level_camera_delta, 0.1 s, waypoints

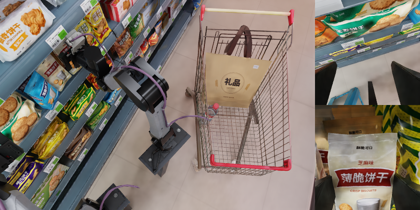R -363 640 550, -82 -12 56, 57 -1 82, 77. L -440 563 115, -57 59 57, 70 -1 71, 87. Camera 744, 1 90 43, 100 -1 0

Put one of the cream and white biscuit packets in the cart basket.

R500505500498500499495 L500500500
